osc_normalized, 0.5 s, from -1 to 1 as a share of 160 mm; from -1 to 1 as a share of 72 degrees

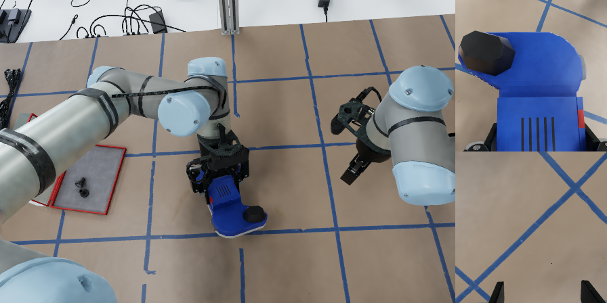R 434 -283 122, 0 0 -100, 71 -71 0, 74. L 387 36 93, -60 -2 -80, -31 93 21, 74. Camera 171 -12 823, 42 4 -91, -3 -100 -6

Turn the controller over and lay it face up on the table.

[0.000, 0.000, 0.000, 0.000, 0.000, 0.000, -0.69, 0.000, -0.001, 0.031, 0.018, 0.037, 0.042, 0.21]
